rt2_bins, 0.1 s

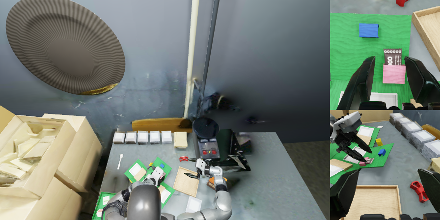R 298 -208 159, 36 86 -35, 93 -38 2, 81. L 294 -49 56, 60 -51 -62, -66 -75 -1, 39. Camera -50 -46 1071, 66 -4 -75, -4 -100 1

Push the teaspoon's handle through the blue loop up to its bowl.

0 128 128 128 128 128 128 0 135 137 131 132 129 130 129
